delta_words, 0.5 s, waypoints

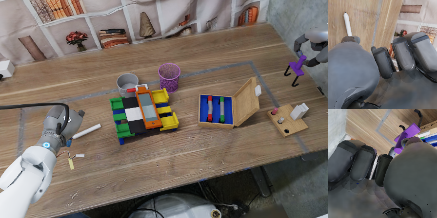R 417 557 548, -2 100 7, 18 7 -98, 13, tips -31 -158 224, -28 -178 225, -10 -145 131, 11 -149 125, 27 -153 115. L -291 694 399, -37 84 39, 21 -34 92, 33, tips -29 144 235, -29 185 235, -4 146 139, 19 148 135, 33 153 123. Camera 875, 0 83 55, 100 0 0

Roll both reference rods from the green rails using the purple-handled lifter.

R left 68 up 5 away 5 cw 5 close 13t500500500i500500500l500500500 L right 0 tipaway 0 open 1t500500500i500499500r500500500
